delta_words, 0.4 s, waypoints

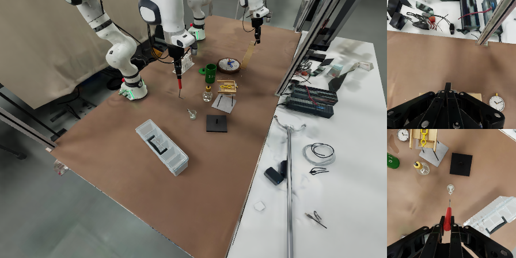R -84 498 687, 1 100 0, 10 0 -99, 16. L 488 593 1220, 35 93 -14, -38 0 -93, 0. Camera 857, -1 82 57, 100 2 0

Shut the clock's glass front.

R close 16 L left 54 up 8 away 23 tipaway 0
